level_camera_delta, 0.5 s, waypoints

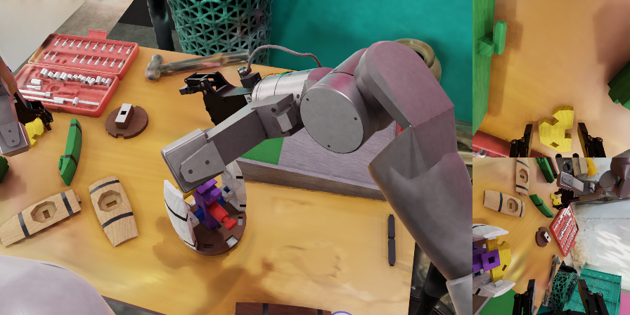R -85 452 440, -65 56 51, -33 -81 48, 57. L -484 707 660, -8 98 16, -92 -1 -40, 60. Camera 725, -6 78 62, 100 8 0

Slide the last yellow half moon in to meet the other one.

R500500500500500500501 L501502499500500499440
